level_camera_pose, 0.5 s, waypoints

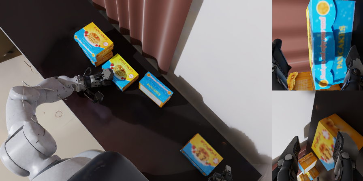R 396 1219 -36, 37 68 63, -34 73 -59, 60. L -125 1277 424, 94 23 24, -20 97 -16, 100. Camera 1344, 0 96 27, 100 0 0
R599805241537568563466573441060 L469819356594523524480597484100

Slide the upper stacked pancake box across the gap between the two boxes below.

R599805241537568563467573441060 L459812347592534521471592476120
